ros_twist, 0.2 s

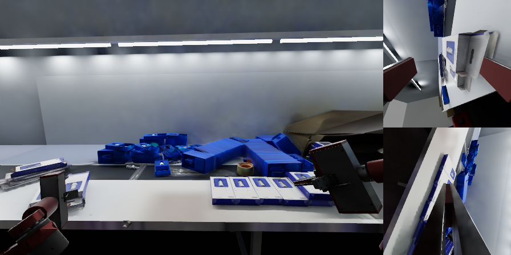R 558 -315 176, 71 50 -50, 41 29 87, 0. L 675 452 95, 90 36 -26, -24 -10 -97, 91. Base. Camera 70 0 432, 98 -1 -18, -1 -100 -1

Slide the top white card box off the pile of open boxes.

right_twist: {linear: {x: 0.000, y: 0.000, z: 0.000}, angular: {x: 0.00, y: 0.00, z: 0.00}}
right_gripper: {position: 0.000}
left_twist: {linear: {x: 0.000, y: 0.004, z: -0.058}, angular: {x: 0.00, y: 0.00, z: 0.00}}
left_gripper: {position: 0.092}
cmd_vel: {linear: {x: 0.000, y: 0.000}, angular: {z: 0.00}}
